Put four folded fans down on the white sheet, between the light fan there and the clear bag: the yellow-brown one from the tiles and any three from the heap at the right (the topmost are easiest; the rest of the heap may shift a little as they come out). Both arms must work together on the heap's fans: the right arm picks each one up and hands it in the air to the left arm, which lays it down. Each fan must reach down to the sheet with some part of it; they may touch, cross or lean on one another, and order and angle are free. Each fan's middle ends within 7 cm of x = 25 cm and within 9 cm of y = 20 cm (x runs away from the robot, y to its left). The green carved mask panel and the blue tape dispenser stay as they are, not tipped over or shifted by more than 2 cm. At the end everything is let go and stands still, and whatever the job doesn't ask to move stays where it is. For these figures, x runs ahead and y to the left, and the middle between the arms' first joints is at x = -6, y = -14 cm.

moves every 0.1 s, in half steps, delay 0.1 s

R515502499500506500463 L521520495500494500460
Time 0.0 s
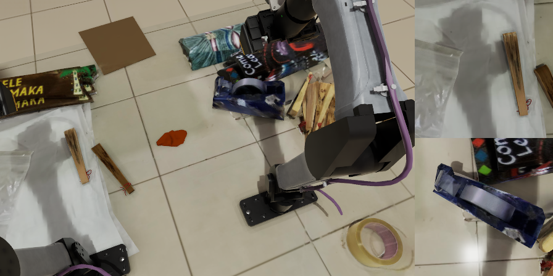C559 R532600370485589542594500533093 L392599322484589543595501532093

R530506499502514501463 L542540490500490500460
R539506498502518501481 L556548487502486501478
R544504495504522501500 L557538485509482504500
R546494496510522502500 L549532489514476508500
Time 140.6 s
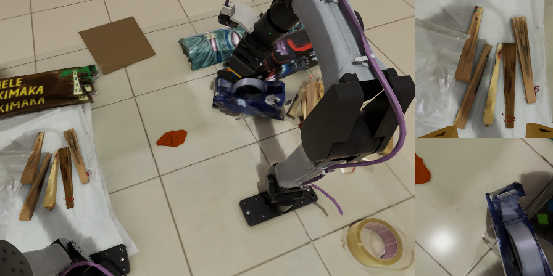C559 R517611371457587522542498591080 L388603314486589543594498535034

L498494499
L500494500
L498494499
L498494499
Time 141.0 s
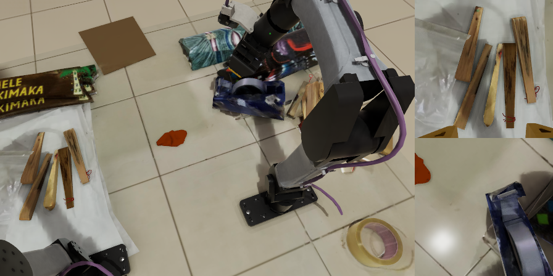C559 R517611371457587522542498591080 L388603314486589542594498535034

done
